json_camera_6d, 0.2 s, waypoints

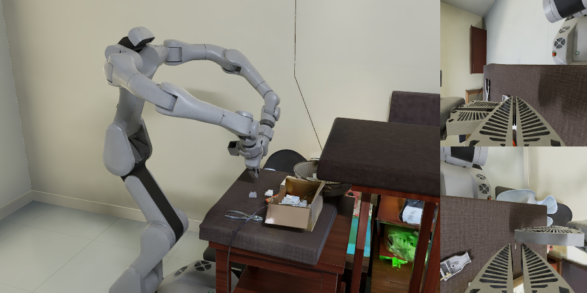R 156 117 1908, 18 56 81, 31 -81 49, 18. L 136 111 1932, -30 81 -51, 17 57 80, 2. Camera 823, 0 -94 -34
{"right": {"position": [0.156, 0.117, 1.908], "rotation": [-0.933, -0.163, 0.320, 0.311, -0.812, 0.494], "gripper": 0.018}, "left": {"position": [0.136, 0.111, 1.932], "rotation": [-0.938, -0.154, 0.312, 0.175, 0.568, 0.804], "gripper": 0.002}}

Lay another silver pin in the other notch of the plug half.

{"right": {"position": [0.156, 0.119, 1.910], "rotation": [-0.933, -0.164, 0.321, 0.312, -0.812, 0.494], "gripper": 0.018}, "left": {"position": [0.136, 0.111, 1.933], "rotation": [-0.938, -0.155, 0.312, 0.174, 0.566, 0.806], "gripper": 0.000}}
